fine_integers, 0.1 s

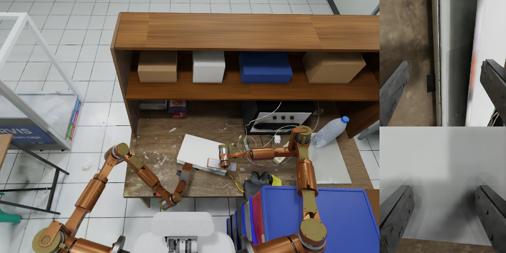R 432 -208 72, 29 -6 -95, -19 -98 0, 37. L 412 -26 61, 70 -21 -68, 65 -21 73, 45. Camera -6 -6 1338, 48 -2 -88, -1 -100 2
43188,-20842,7163,30632,-2956,4678,3696,41225,-2566,6109,19476,14313,6324,4463

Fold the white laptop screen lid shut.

43068,-20846,6575,30607,-2997,4634,3663,41533,-1384,6804,19434,14326,6314,4424
